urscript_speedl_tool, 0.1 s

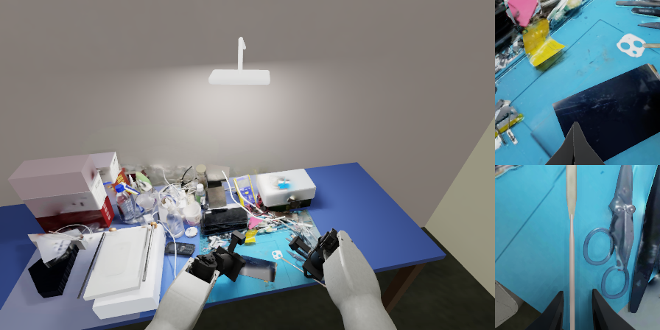R 206 793 464, -20 96 17, 63 -1 78, 23. L -30 763 493, 46 67 58, 79 0 -62, 0. Base. Camera 807, 0 59 81, 100 1 0

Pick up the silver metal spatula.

speedl(in_tool([-0.006, 0.001, 0.004, 0.00, 0.00, 0.00]), a=5) # right
rq_move(187) # right
speedl(in_tool([0.012, -0.005, 0.019, 0.00, 0.00, 0.00]), a=5) # left
rq_move(255) # left
set_base([0.000, 0.000, 0.00])
